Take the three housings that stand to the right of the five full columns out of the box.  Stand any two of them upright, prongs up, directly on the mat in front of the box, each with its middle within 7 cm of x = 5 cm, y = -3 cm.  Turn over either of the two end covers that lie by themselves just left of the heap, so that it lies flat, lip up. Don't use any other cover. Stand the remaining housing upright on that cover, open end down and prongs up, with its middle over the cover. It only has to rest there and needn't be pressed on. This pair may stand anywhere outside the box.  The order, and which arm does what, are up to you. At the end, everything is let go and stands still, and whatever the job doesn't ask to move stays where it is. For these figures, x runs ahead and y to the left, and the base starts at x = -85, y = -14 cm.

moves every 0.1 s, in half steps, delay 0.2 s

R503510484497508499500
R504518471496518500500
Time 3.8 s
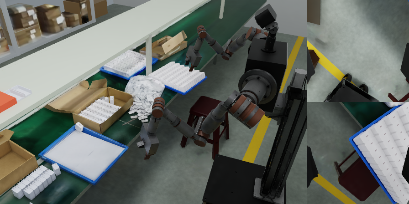C535 R569759739473596511471482594072e643739753 L492775525477597507466485593072e567754530 E500543

R507534444493530498500
R511546423492540495500e483532451
R513554405490546495500e481536439
R513558399490550495500
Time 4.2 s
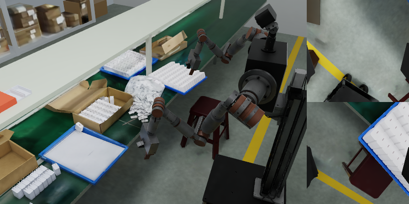C535 R571764730477597512489485598072e641744746 L492775525477597507466485593072e567754530 E500543

R513562394488552496500
R514562392488552496500
R517562393487552494500e500536415
R517562393487550494500e506528421
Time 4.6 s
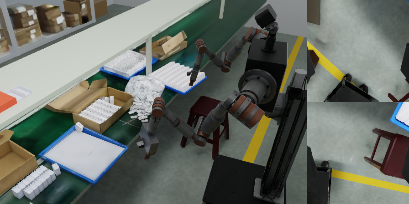C535 R574776709484598513528492596072e639753728 L492775525477597507466485593072e567754530 E500543

R518560395489550494500
R517562393489552494500
R517562393487552494500
R519564392487552494500
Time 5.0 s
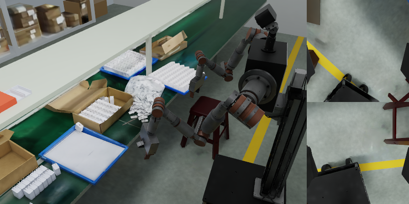C535 R578789687492599509564498577072e641761708 L492775525477597507466485593072e567754530 E500543

R518556401489546494500e531510413
R518550412492542495500e528504427
R513538437492530497500
R512526459494518496500
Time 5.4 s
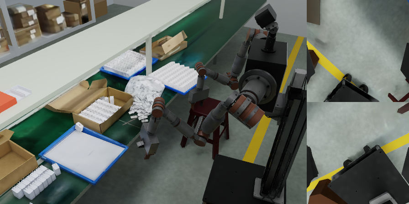C535 R581801665497600503588501547072e647764687 L492775525477597507466485593072e567754530 E500543

R506514481497510497500
R502506495
hold
hold
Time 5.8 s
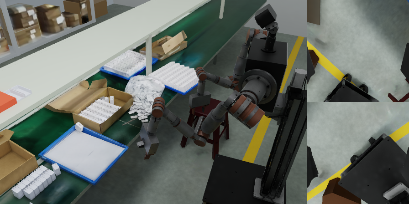C535 R583806658499600500593501537072e650764679 L492775525477597507466485593072e567754530 E500543

hold
B505502501
B509504501
B514505500
B517507500
B518507500
B518508500
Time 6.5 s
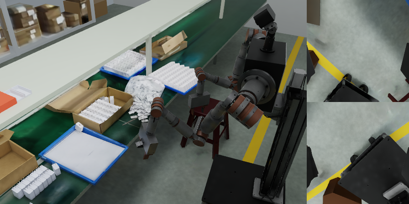C535 R581806658499600500593501537072e648764679 L490775525477597507466485593072e565754530 E500543

B518508500
B518507500
B518507500
B518507500
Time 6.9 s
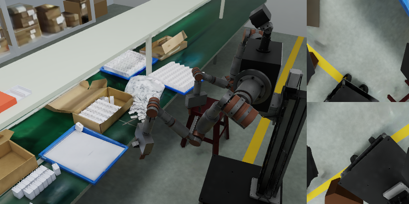C535 R576806658499600500593501537072e643764679 L485775525477597507466485593072e560754530 E500543

B518507500
B518508500
B518508500
B518508500
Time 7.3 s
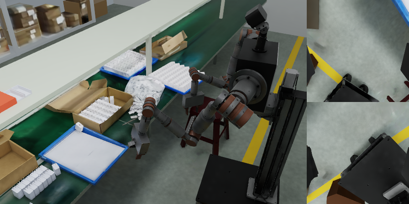C535 R571806658499600500593501537072e638764679 L480775525477597507466485593072e555754530 E500543

B518507500
B518507500
B518507500
B518507500
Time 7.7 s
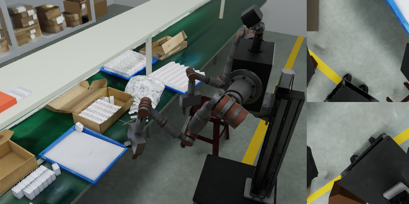C535 R566806658499600500593501537072e633764679 L475775525477597507466485593072e550754530 E500543

B518508500
B518508500
B518508500
B518507500
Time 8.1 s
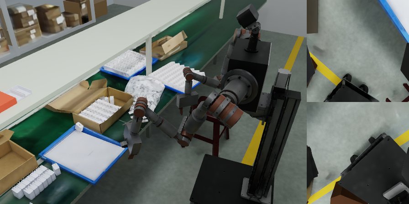C535 R561806658499600500593501537072e628764679 L470775525477597507466485593072e545754530 E500543

B518507500
B518507500
B518507500
B518508500
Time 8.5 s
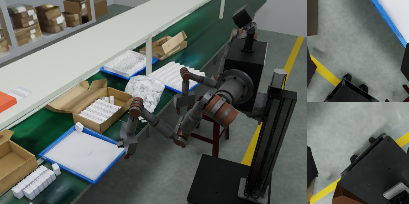C535 R556806658499600500593501537072e623764679 L465775525477597507466485593072e540754530 E500543

B518508500
B518508500
B518507500
B518507500
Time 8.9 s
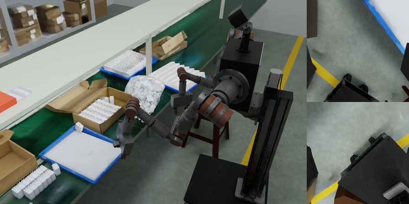C535 R552806658499600500593501537072e619764679 L461775525477597507466485593072e535754530 E500543

B518507500
B518507500
B519508500
B518508500
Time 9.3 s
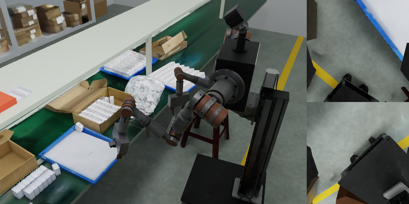C535 R546806658499600500593501537072e613764679 L455775525477597507466485593072e530754530 E500543

B518508500
B518507500
B518507500
B518507500
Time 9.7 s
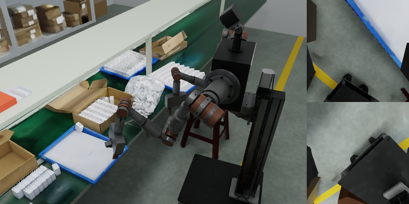C535 R541806657499600500593501537072e608764679 L450775525477597507466485593072e525754530 E500543

B518507500
B518508500
B518508500
B518508500
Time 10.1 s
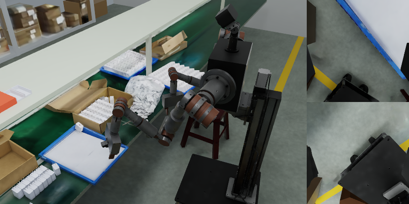C535 R536806658499600500593501537072e603764679 L445775525477597507466485593072e520754530 E500543

B518507500
B518507500
B518507500
B518507500
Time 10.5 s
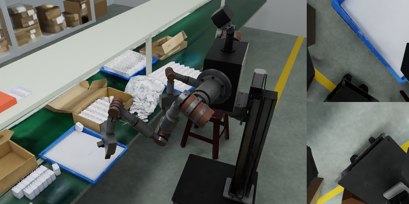C535 R531806657499600500593501537072e598764679 L440775525477597507466485593072e515754530 E500543

B518507500
B518507500
B518508500
B518508500
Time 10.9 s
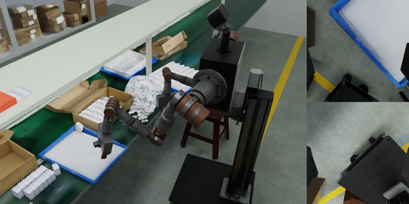C535 R526806658499600500593501537072e593764679 L435775525477597507466485593072e510754530 E500543

B519508500
B519507500
B519507500
B518507500
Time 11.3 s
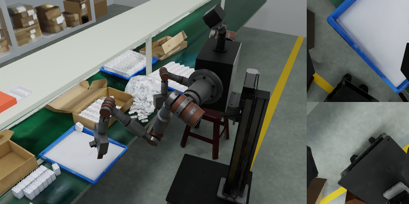C535 R521806658499600500593501537072e588764679 L430775525477597507466485593072e505754530 E500543

B518508500
B518508500
B518508500
B518507500
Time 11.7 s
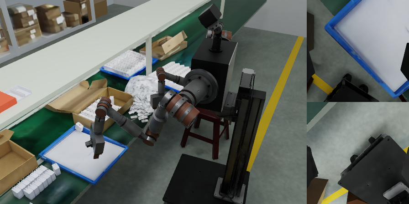C535 R516806658499600500593501537072e583764679 L425775525477597507466485593072e499754530 E500543

B518507500
B518507500
B518507500
B518508500
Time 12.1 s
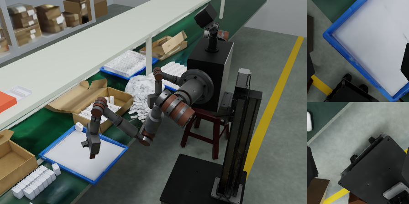C535 R511806658499600500593501537072e578764679 L420775525477597507466485593072e494754530 E500543

B518508500
B518508500
B518507500
B518507500
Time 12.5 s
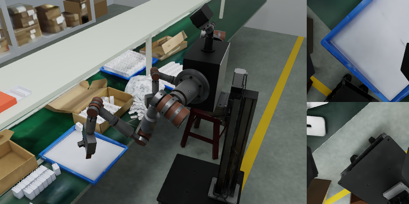C535 R506806658499600500593501537072e573764679 L415775525477597507466485593072e489754530 E500543

B518507500
B518507500
B518507500
B518508500
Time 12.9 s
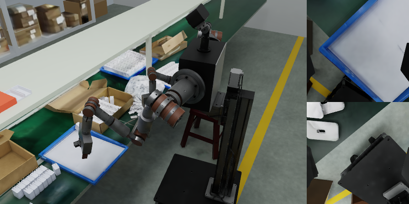C535 R501806658499600500593501537072e568764679 L410775525477597507466485593072e484754530 E500543

B518508500
B518508500
B518507500
B518507500
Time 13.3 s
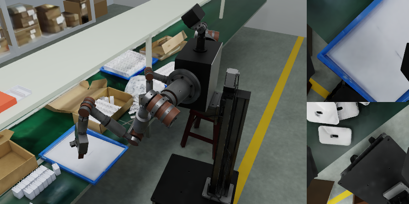C535 R496806658499600500593501537072e563764679 L405775525477597507466485593072e479754530 E500543

B518507500
B518507500
B518508500
B518508500
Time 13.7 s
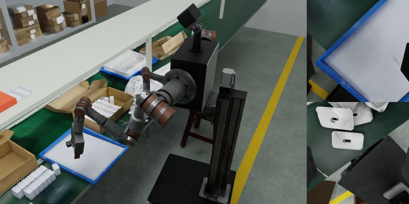C535 R491806658499600500593501537072e558764679 L400775525477597507466485593072e474754530 E500543

B518508500
B514506500
B509504500
hold
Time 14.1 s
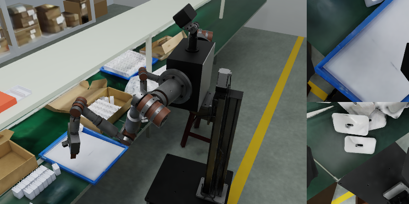C535 R486806657499600500593501537072e553764679 L395775525477597507466485593072e470754530 E500543

hold
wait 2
R505516496502504499495
R512534491503508501495
R518552487500512500491
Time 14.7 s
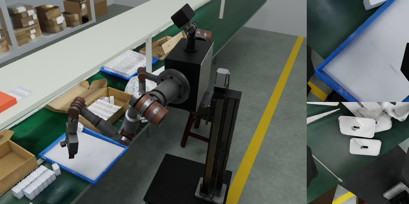C535 R484807658499600500593501536071e552765679 L393775525477597507466485593072e468754530 E500543

R522564485499514498492
R515552490500506500500e522504507
R507538497e509504518
R501526502
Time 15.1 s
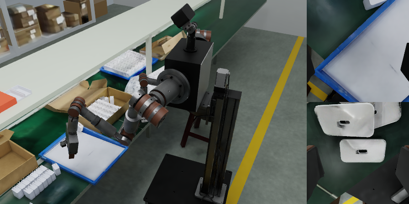C535 R487818655499600500596501528062e558766677 L393775525477597507466485593072e468754530 E500543

R501518502
R500508500
hold
hold
